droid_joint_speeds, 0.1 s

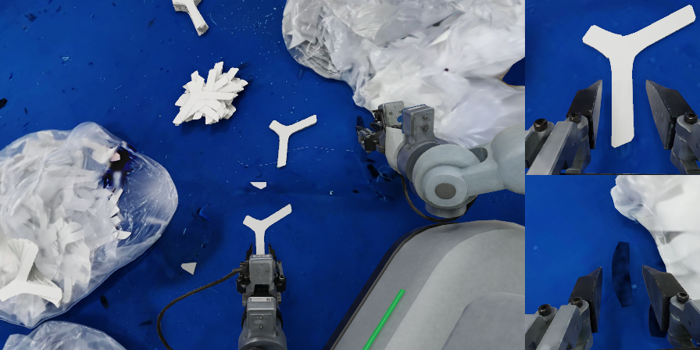R joints -85 46 -11 97 75 20 54, 226 -364 22, 45 -38 -81, -65 -76 -1, 34. L joints 52 -50 51 -91 -34 11 -16, 258 -2 24, 41 -52 -75, -79 -62 0, 35. Camera 250 -1 758, 13 -17 -98, -81 -59 0

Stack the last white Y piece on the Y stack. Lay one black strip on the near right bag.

[0.04, 0.06, 0.00, -0.10, 0.00, 0.01, -0.05, 0.66, 0.00, -0.04, 0.01, 0.11, 0.01, -0.06, 0.04, 0.65]
